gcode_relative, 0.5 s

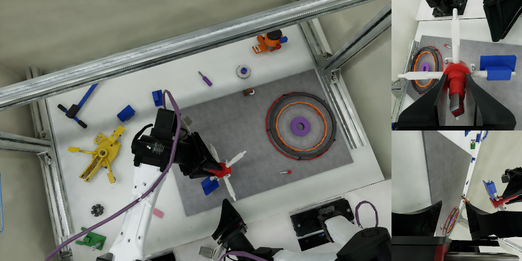R 129 -2 78, 84 31 -44, 42 15 90, 63. L 254 12 217, -24 -67 -71, -29 74 -60, 26. Camera 233 70 956, 18 -5 -98, -28 -96 0

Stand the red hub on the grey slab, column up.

T1 G91 G1 X0.5 Y-0.5 Z0.1 A0.1 B-0.1 C0.3 S63.6
T2 G91 G1 X4.9 Y-7.9 Z-38.5 A12.9 B-9.1 C-13.6 S0.0
